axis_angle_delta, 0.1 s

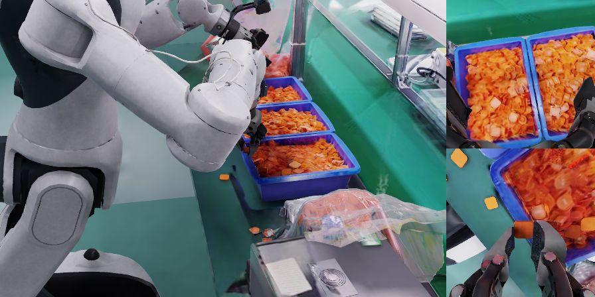R 347 -32 105, 15 27 -95, 87 -49 0, 20. L 460 262 214, 81 -7 -58, -11 -99 -3, 121. Camera 107 -1176 787, 14 85 -51, 99 -16 0

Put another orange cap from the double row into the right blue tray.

right position: 3.8 -1.2 0.0; rotation: 0.04 -0.45 -0.89 0.7; gripper: 0.0
